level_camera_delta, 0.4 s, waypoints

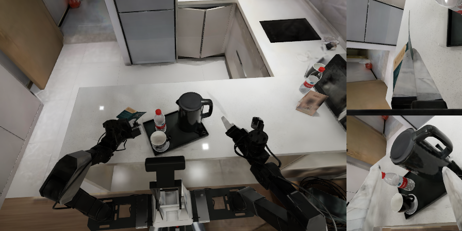R 221 672 392, -29 25 92, 69 73 3, 70. L -216 777 469, 33 41 85, 25 83 -50, 1. Camera 1022, -2 84 54, 100 2 0

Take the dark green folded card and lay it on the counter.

R417518495477495535490 L539473474506525502499
